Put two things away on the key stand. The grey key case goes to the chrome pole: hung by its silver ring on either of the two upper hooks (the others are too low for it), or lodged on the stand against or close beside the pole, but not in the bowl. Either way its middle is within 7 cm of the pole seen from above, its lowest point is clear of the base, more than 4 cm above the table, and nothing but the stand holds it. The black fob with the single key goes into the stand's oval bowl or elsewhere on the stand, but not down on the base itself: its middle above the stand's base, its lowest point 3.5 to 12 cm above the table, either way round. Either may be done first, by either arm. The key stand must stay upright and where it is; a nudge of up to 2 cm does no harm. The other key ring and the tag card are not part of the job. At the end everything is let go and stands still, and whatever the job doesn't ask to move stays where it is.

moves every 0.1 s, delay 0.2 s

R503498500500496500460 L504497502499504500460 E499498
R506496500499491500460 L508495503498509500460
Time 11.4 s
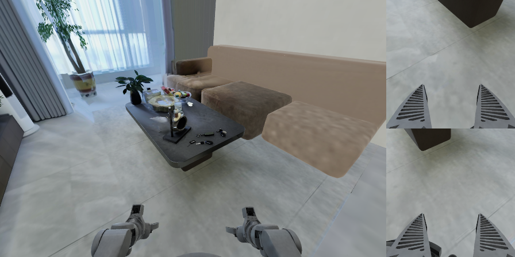C534 R559716343497588547600501503119e555608227 L440711344494586551600504507119e439608225 E500533

R512492499498482499460 L512490507497517501460
R517489501497475499485 L515487509496524501483
R525487502497467497494 L513485511495531503493
R528486503497463496500 L512483512494536505500
R532486505497462495500 L507484512494537506500
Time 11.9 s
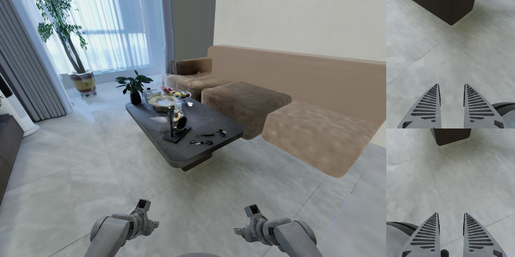C534 R561714341482590541594504533058e573608231 L451708346510588546597501476057e427605233 E500533

R531486507498461494500 L503483515496536507500
R532485510500461494500 L503482519498536507500
R530485510500461494500 L505481520498537507500
R527485511500462494500 L506481521499537507500
R523483512501462495500 L508480522501537507500
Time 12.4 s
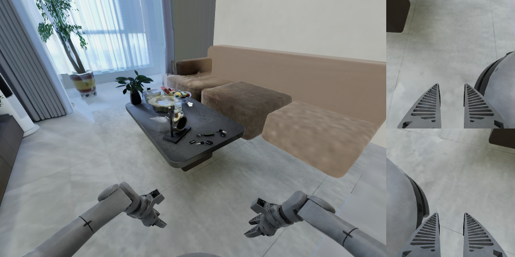C534 R570709339467593516550503586058e603598247 L462703346527594520559500420057e408589261 E500533

R521483513502462495500 L512481520502537507500
R518485511502461495500 L515482517501537507500
R516485511503461496500 L518483515502537506500
R513484511503461497500 L520484514503538506500
R513485509503461497500e494482539 L520486511504538506500e525474534
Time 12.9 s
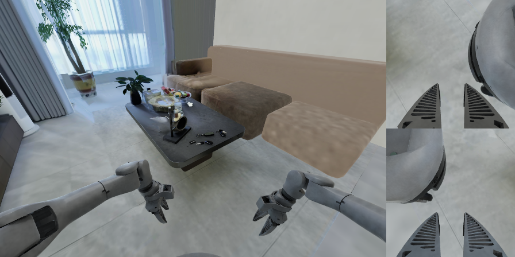C534 R580705340472596493482502598058e606590267 L468698349521598500495501400057e412575285 E500533

R511485509503461497500e493481537 L521485510504538506500e526473532
R514482515505462497500 L520482515506538505500
R511483513506462498500 L521485511506539504500
R511485508505461499500 L521488506506539504500
R512486505504461499500 L521488506507538504500
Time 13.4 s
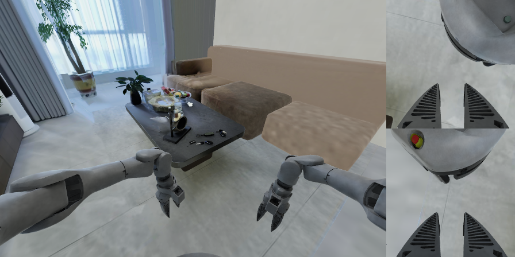C534 R588700341488598483422501563058e601583284 L476693352507600495432502427057e423565299 E500533

R510485505505462499500 L522488505507538502500e518478515
R510486505505463500500 L522489504507539501500e516477514
R513487502504465500500 L521486508508538500500
R513486501503466501500 L523487504507538500500
R514486501504467501500e529472493 L522489501507538499500
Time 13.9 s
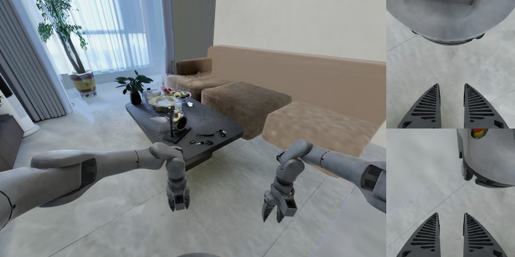C534 R594695343501599488400500498058e604576289 L485689354501600505401501488057e431556306 E500533

R515484502504467501500e532467491 L523489500507539498500
R518478512506467503500 L522490498506538497500
R518477512505467504500 L522489498506538496500
R529469508504479502500 L522489498505538496500
R539460509503490502500 L522489498505537495500
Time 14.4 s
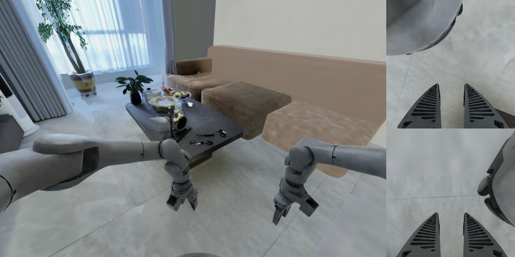C534 R603689342504600494420499440058e617564284 L496685355511598514417501555057e434549310 E500533

R542460507502496501500 L524488499504537494500
R537463507 L528487499503537493500
R525473505 L531486500503538492500
R517481504 L534485500502538491500
R508490501 L538484499501537491500
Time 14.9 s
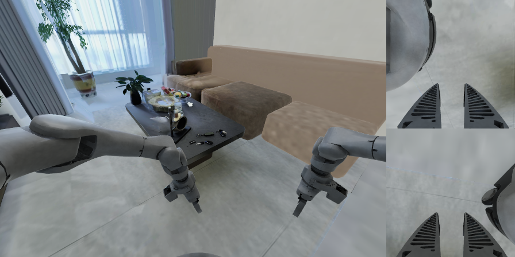C534 R621672345502600497430500428058e627552277 L509682353530595505479501598057e438540312 E500533

R503496501 L542484497501537492500
L553484493501523495500
L562484489500508498500
L565485482
L562487481e538502493
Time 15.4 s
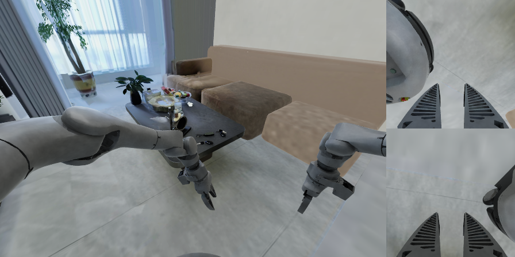C534 R623669345502600498430500428058e628550276 L528675352539592491525499597057e451538314 E500533

L554490482e534503492
L545495482
L532496486
L523496489
Re500495503 L510499494
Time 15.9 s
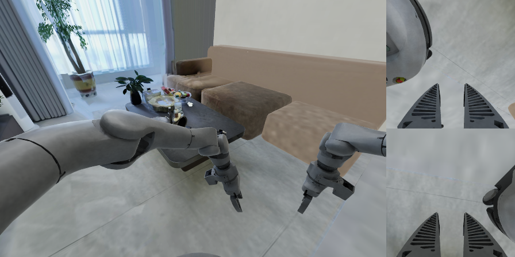C534 R623669345502600498430500428058e628550276 L557669346539592490526499597057e469539311 E500533

Re500495503 L504500496
R498496508 L500501498
R499499502
R500502497
R501502497
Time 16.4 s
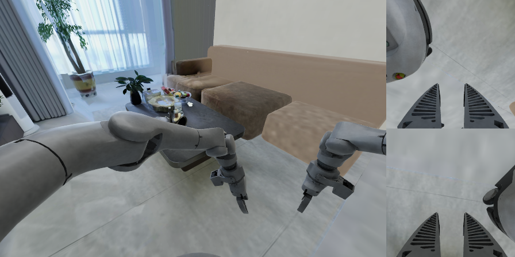C534 R623669346502600498431500428058e628549276 L560668345539592490526500597057e473539310 E500533

R500501497
hold
hold
hold
B504497502
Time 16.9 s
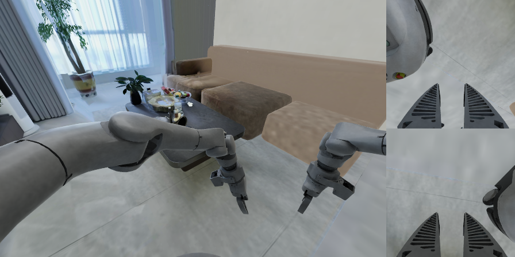C534 R623669345502600498430500428058e628549277 L560668345539592490526500597057e473539311 E500533

B509495505
B513492506
B516490507
B517488508
B518488509
B518487509
B518487509
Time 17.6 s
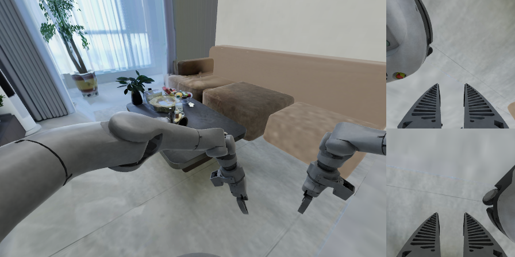C534 R623669345502600498430500428058e628549276 L560668345539592490526500597057e473539310 E500533

B518487509
B518487509
B518487509
B518487509
B518487508
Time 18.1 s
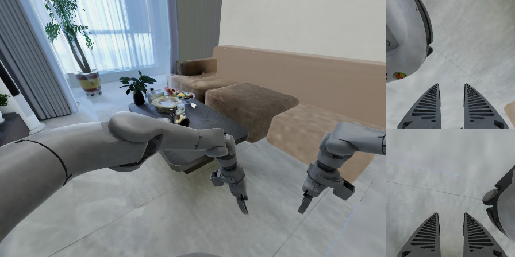C534 R623669345502600498430500428058e628549276 L560668345539592490526500597057e473539310 E500533

B519487508
B519487509
B519487509
B518487509
B518488509
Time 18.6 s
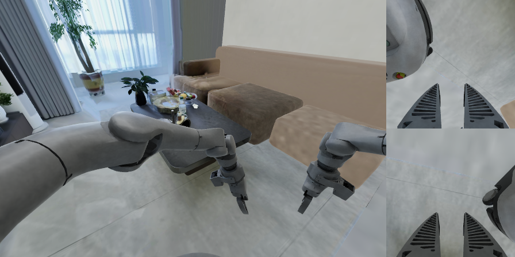C534 R623669345502600498430500428058e628549276 L560668345539592490526500597057e473539310 E500533

B518488509
B518488509
B518487509
B518487508
B518487508
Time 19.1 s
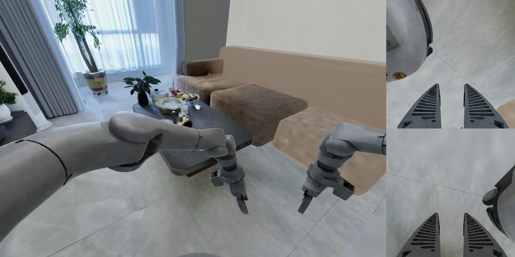C534 R623669345502600498430500428058e628549276 L560668345539592490526500597057e473539310 E500533

B518487509
B518487509
B518487509
B518487509
B518487509
